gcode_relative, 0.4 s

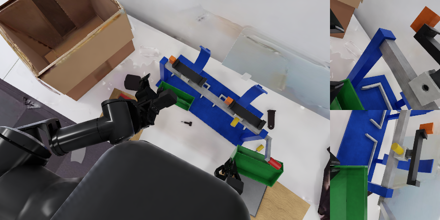R 239 -205 183, 85 1 -52, 9 -99 12, 3. L 382 190 159, 82 24 -52, -15 -78 -61, 73. Camera 159 20 966, 17 9 -98, 47 -88 0

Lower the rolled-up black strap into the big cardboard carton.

T1 G91 G1 X10.2 Y44.8 Z-5.3 A2.6 B-2.3 C-1.5 S0.0
T2 G91 G1 X0.1 Y14.3 Z-11.7 A-5.3 B3.9 C4.9 S78.7
